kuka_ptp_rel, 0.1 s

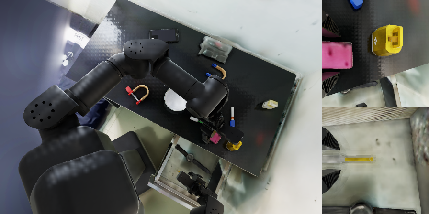R joints -39 -65 82 -116 16 24 57, 268 -230 -203, -10 15 -98, 90 44 -2, 32. L joints -85 20 -82 -92 80 71 0, 461 -71 19, 14 -40 -90, -95 -32 0, 62. Camera 228 19 808, 11 19 -98, 87 -49 0

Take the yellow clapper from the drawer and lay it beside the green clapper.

R: PTP_REL {A1 -0.02, A2 0.36, A3 0.07, A4 0.43, A5 -0.05, A6 -0.05, A7 0.15}
R: GRIP(26.4)
L: GRIP(62.5)
